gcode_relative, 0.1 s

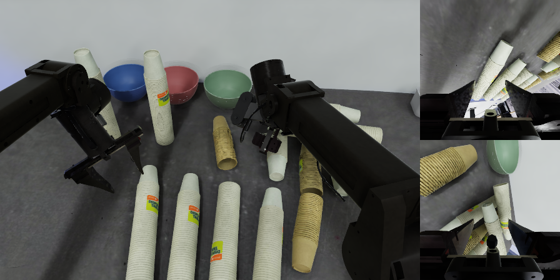R 600 -162 126, 66 -18 -73, 66 -33 67, 76. L 418 167 95, -20 -45 -87, 55 -78 28, 67. Camera 72 -47 607, 68 7 -73, 10 -100 0

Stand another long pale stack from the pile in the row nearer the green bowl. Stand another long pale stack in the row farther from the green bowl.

T1 G91 G1 X-0.5 Y-8.7 Z1.0 A-2.3 B1.1 C1.0 S75.8
T2 G91 G1 X-4.8 Y-5.5 Z0.3 A1.6 B-1.1 C-3.3 S66.2
